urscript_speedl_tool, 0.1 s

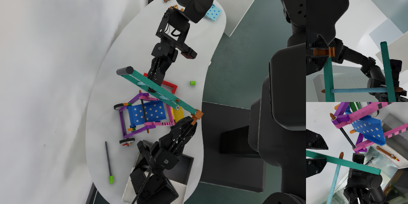R -5 657 207, -37 23 -90, 54 -74 -41, 18. L 115 612 88, 62 -23 75, -70 -59 40, 14. Camera 963, 0 97 24, 100 0 0

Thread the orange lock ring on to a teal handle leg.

speedl(in_tool([0.007, 0.000, 0.004, -0.01, 0.03, 0.00]), a=5) # right
rq_move(255) # right
speedl(in_tool([-0.006, -0.023, 0.007, -0.14, 0.02, -0.26]), a=5) # left
rq_move(255) # left
